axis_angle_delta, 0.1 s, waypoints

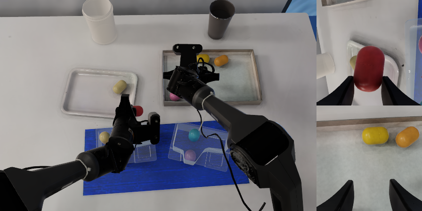R 480 -105 84, 58 -25 -78, -16 -97 19, 39. L 334 95 103, 74 -1 -68, -67 5 -74, 31. Camera 9 1 855, 42 1 -91, 0 -100 -1

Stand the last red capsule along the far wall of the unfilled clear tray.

right position: 2.4 -2.7 0.0; rotation: 0.58 -0.15 -0.80 22.0; gripper: 3.9
left position: -1.2 -4.9 1.6; rotation: 0.65 -0.21 -0.73 20.9; gripper: 2.7
